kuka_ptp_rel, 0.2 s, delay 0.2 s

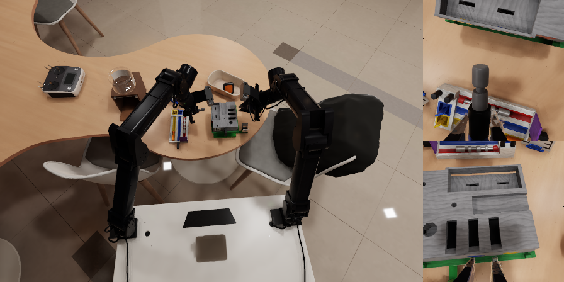R joints 2 115 94 -53 -48 -73, 429 -166 122, 13 74 -66, 99 -17 0, 14. L joints -32 128 127 -72 5 52, 423 37 138, 18 -21 -96, -98 -14 -15, 17. Camera -139 -7 927, 47 -2 -88, -7 -100 -1

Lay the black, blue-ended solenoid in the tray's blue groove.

R: PTP_REL {A1 -0.79, A2 -3.75, A3 -3.34, A4 6.24, A5 3.02, A6 9.05}
R: GRIP(13.9)
L: PTP_REL {A1 0.15, A2 -0.30, A3 0.20, A4 -1.72, A5 -1.14, A6 -7.94}
L: GRIP(11.0)
